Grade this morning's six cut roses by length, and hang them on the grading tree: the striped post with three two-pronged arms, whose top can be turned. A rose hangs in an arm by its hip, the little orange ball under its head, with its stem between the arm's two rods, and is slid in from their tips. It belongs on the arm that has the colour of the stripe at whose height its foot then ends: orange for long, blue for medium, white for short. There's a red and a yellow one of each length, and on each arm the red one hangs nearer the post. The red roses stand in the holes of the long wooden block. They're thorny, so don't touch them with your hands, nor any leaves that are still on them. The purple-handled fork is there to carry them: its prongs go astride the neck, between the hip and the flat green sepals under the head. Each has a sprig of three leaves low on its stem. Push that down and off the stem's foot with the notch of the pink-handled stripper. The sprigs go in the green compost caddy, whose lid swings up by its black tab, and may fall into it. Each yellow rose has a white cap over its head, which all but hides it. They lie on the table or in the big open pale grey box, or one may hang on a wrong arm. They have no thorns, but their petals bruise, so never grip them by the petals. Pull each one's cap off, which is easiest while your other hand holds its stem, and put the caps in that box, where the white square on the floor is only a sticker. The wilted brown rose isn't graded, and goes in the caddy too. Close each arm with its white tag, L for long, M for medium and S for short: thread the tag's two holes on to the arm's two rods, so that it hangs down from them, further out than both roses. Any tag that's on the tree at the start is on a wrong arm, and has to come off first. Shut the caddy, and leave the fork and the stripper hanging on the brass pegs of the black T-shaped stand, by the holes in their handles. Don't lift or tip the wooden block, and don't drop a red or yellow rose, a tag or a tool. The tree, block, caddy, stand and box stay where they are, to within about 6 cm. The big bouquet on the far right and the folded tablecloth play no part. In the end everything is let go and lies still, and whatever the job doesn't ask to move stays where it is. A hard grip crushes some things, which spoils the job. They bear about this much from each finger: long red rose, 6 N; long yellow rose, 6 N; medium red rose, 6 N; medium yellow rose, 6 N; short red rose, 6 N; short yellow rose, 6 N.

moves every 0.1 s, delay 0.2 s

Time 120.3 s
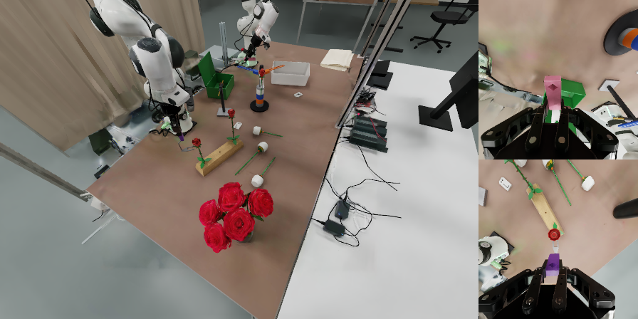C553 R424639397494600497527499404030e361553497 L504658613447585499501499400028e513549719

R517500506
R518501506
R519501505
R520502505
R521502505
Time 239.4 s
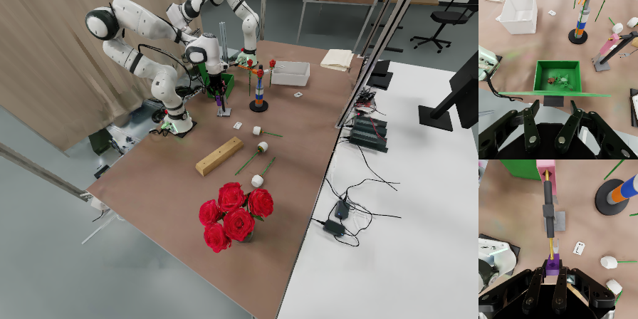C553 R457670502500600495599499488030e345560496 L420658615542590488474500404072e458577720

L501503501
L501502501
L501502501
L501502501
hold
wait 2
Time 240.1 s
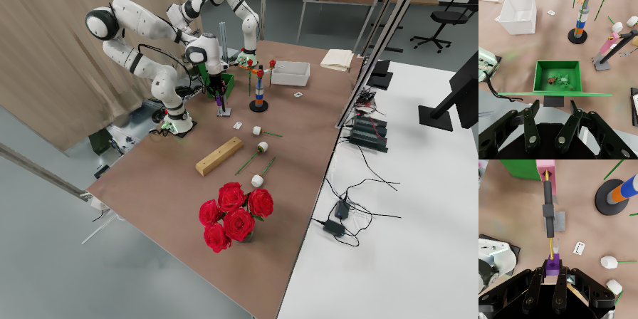C553 R457670502500600495599499488030e345560496 L420658615542590488472500404072e458577720

hold
hold
hold
hold
R500500501 L499499500500500501460
R500500502 L499499500500500501460
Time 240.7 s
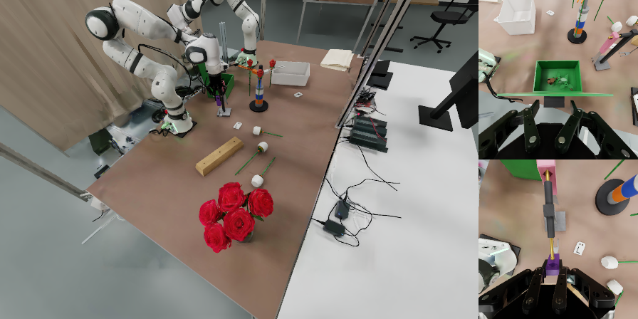C553 R457670502500600495599499488030e345560496 L420659615542590487472500404072e458576721

R500500504 L500499501501500501460
R500500505 L500500501501500500460
R501500507 L500500501501500500460
R501501508 L500500501501500500460
R501501509 L500500501501500500460
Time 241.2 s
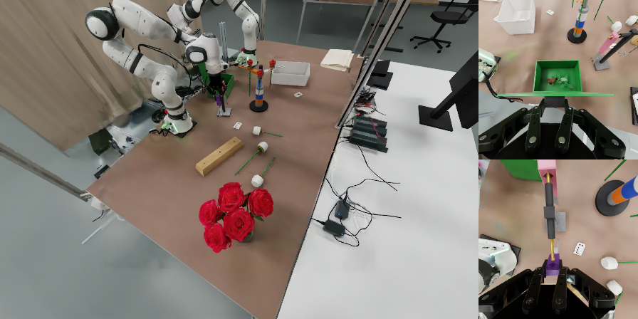C553 R457670503500600495599499489030e345560496 L420658615542590487472500404045e458576721

R501501510
R501501510 L505498499
R501501510 L510497498501500502490
R501502509 L524495494501500503490
R501502509 L536494491502500504490
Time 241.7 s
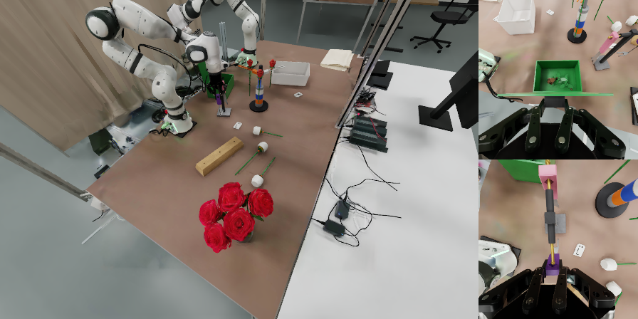C553 R457670505500600495599499489030e346560495 L420658615542590487472500404045e459576721

R501502508 L545496488502500506490
R501502508 L549499486502500507490
R501501507 L550504486502501507490
R501501506 L549508487502501507490
R501501504 L547514487501501506490
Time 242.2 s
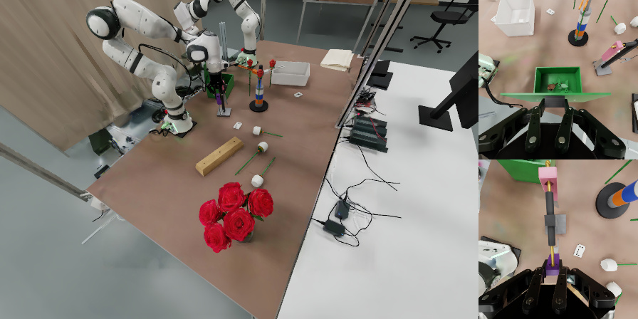C553 R457670506500600494599500489030e346559495 L433657611538592489472500404045e463571722

R501501503 L545517487501501506490
R501501503 L542522488501502505490
R501501503 L539525488501502505490e516489491
R501501502 L535529489501502505490e513491489
L533532490501501505490
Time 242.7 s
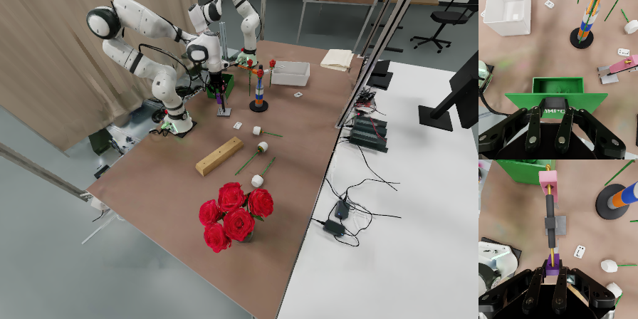C553 R457670507500600495599500489030e347559495 L451662606530595492473501404045e470565720

L529536491501501506490
L526539491502501506490
R502500499 L522542492502501506490
R502500498 L518543493502501507490
R501501498e498501506 L512540495502501506490
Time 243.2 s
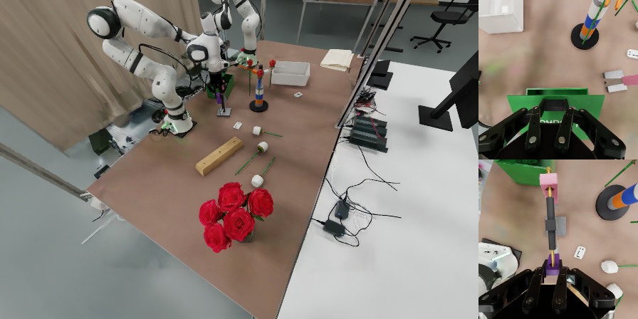C553 R457670508500600495599500488030e347559495 L464675603525597493472500404045e472564716

R501501498e498502506 L508536496502501506490
R501501497 L503527497502501505490
R502500496 L499520498501501504490
R502500496 L497511499501501503490
R501500496 L496505499
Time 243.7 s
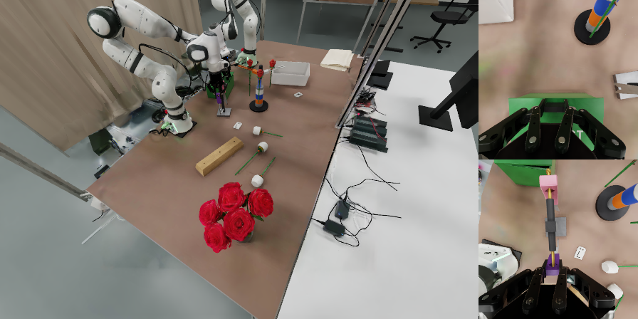C553 R457671508500600495599500488030e347559496 L470688601519598495472500404045e472565708

R501500497 L495502499
R501500498 L495502499
R501500498 L495502499
R501500498 L495502499
R501500498 L495502499
R501500497 L495502499
R501500498 L495501499
R500500498 L495499499
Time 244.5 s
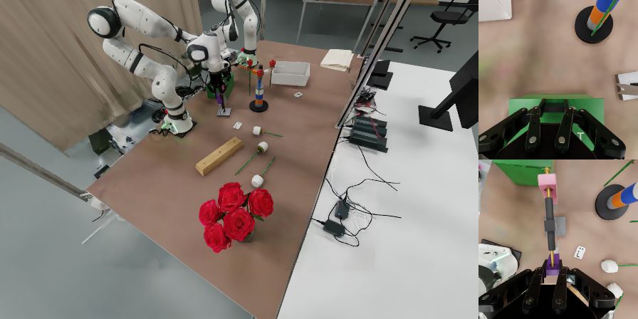C553 R457671508500600495599499487030e347559496 L470690601519598495472500404045e472565707

L494498499
L494497500
L494497500
L494497500
L494497500
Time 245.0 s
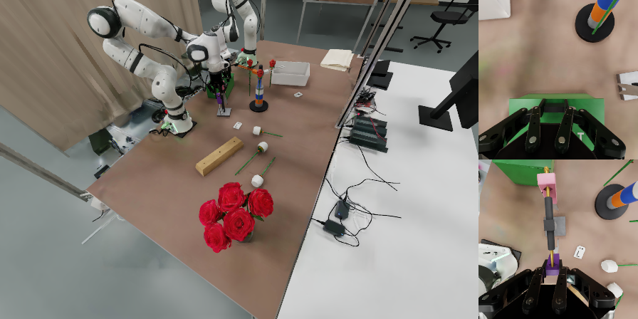C553 R457671508500600495599499487030e347559497 L470691601518598495472501404045e473565706

L494497500
L494497500
L494497500
L495497500
L495498500
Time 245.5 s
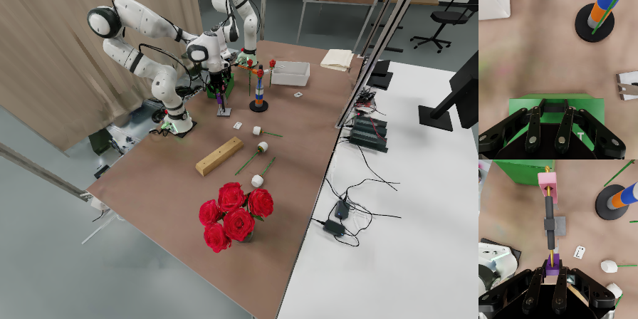C553 R458671508500600495599500488030e347559497 L470691601517598495472500404045e473565706

L496498500
L497499500
L497499500
L497499501
R500500502 L497499501500500499525
R500500504 L497499501500500499525
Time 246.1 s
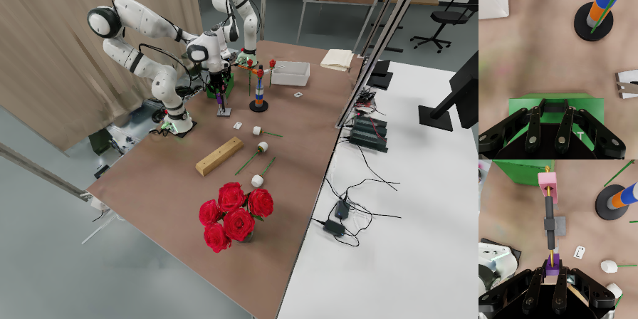C553 R458671508500600495599500488030e347559497 L470691601517599495471500404045e473565706

R501500507 L497499501500500499525
R501500510 L498499501500499499518
R502500511 L504500502500499498506
R502500512 L506502502
R502500512 L506497502
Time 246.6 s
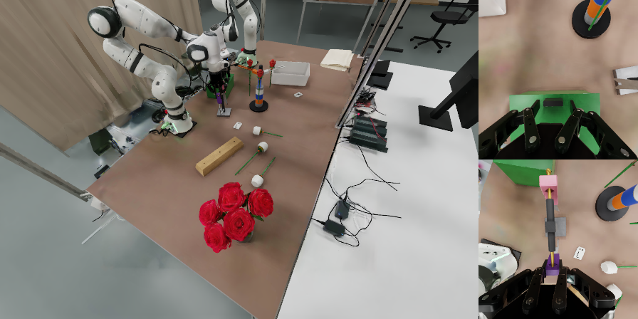C553 R457671509500600495599499489030e347559497 L467690600515599494470499405070e474564706

R502501511 L506493502501498498500
R502501510 L504481503501498498500
R502501509 L504471504501498497500
R502501508 L503467506502498497500
R501501508 L502468507502497497500
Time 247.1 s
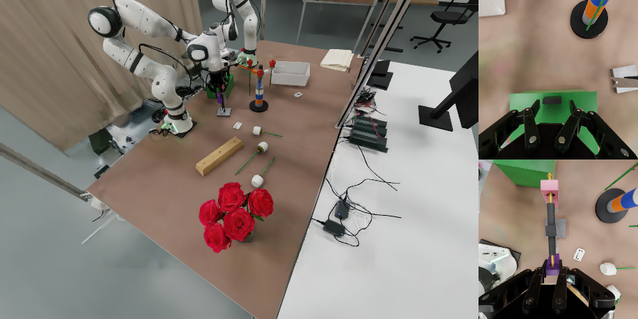C553 R458671510501600495599499490030e347559498 L466687600514599493469498405070e475563707

R501500507500501500518 L504476508502496497500
R501500505500500500518 L506483507502496497500
R501500502500500500518 L508491507502496496500
R500500501500500500510 L509495506502496496500
R500496501 L509497506501496496500
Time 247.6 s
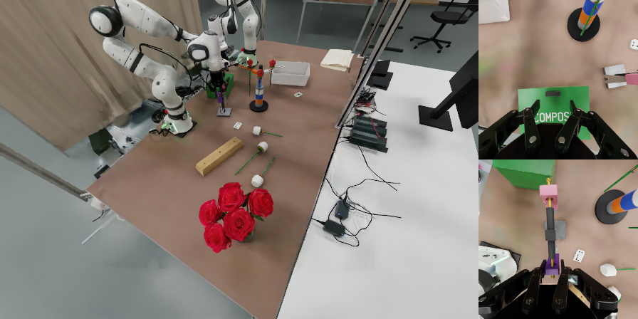C553 R458671512501600495599499489042e348559497 L464678600513599493468498405070e479561710

R499492501 L509497505501496496500
R499485501 L509498505501496496500
R497480501 L510498506502496496500
R496473500 L510498506502496496500
R495468499 L510498506502496496500
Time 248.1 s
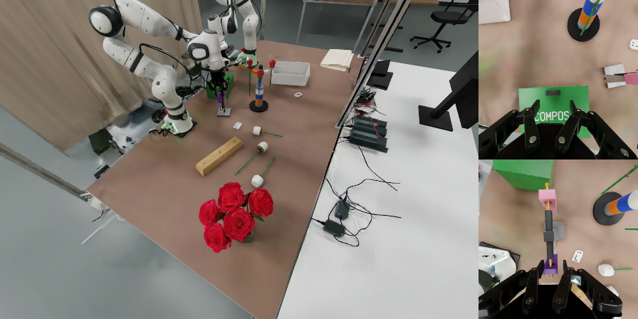C553 R459669513502600495599498489047e348559497 L464677600513599493468498405070e479560710

R494465497 L510498505501496496500
R493464495 L510498505501496496500
R492470493 L507499504501497496500
R492476492 L506499504501497497500
R492485491 L506500504501498497500
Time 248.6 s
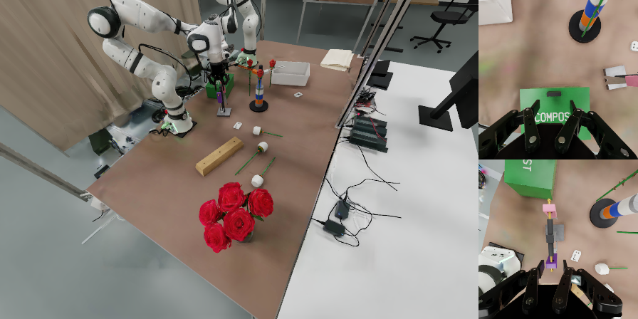C553 R460660515500600497599499490047e346560497 L465677600514599494469498405070e479560711

R492491490 L506499503501498497500
R493494490 L506499503501498497500
R493495490 L506499503501498497500
R493495490 L506499503501498497500
R493495490 L506499503501498497500
R493495490 L505499502500498497500
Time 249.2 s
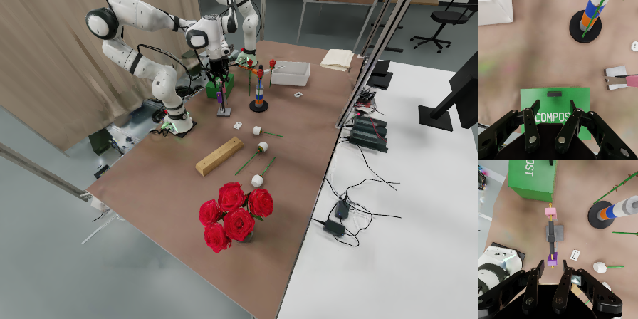C553 R460656516501600497599499490047e344561496 L465677601514599494470499405070e479560711

R494495491 L503499501
R496496494
R497498497
R498500499 L502500500
R498502500 L502500499
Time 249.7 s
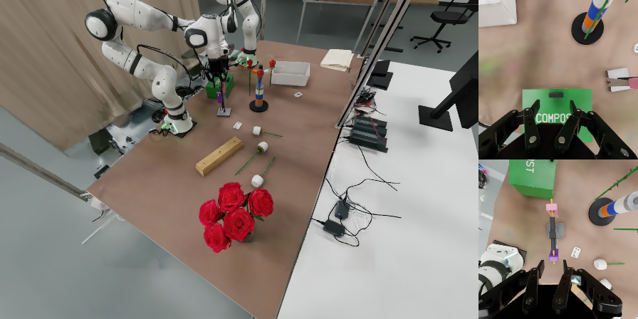C553 R458655513500600495599499489047e342562496 L466677602516599495471500404070e479560711

R499503500 L502500499
R499503500 L502500499
R499503500 L502500499
R499503500 L502500499
R499503500 L502501499
R499503500 L502501499
R499503501 L502501499
R499503501 L502501499
R500503500 L502501499
R500502500 L502501499
L502501499
